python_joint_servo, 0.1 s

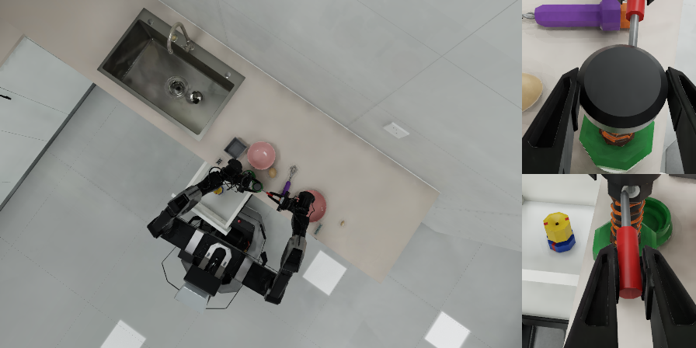R joints 15 138 -98 18 71 -55, 428 -79 130, -3 97 -26, 100 2 -1, 11. L joints -27 134 -101 9 -48 36, 430 -1 139, 12 -89 -44, -99 -12 -1, 42. Camera 422 -28 1478, 5 3 -100, 49 -87 0
right.servo_j([0.255, 2.404, -1.706, 0.307, 1.245, -0.954])
right.gripper.move(0.011)
left.servo_j([-0.480, 2.333, -1.762, 0.163, -0.842, 0.630])
left.gripper.move(0.042)

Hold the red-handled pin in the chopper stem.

right.servo_j([0.217, 2.396, -1.780, 0.337, 1.228, -0.913])
right.gripper.move(0.000)
left.servo_j([-0.476, 2.335, -1.765, 0.173, -0.839, 0.629])
left.gripper.move(0.000)
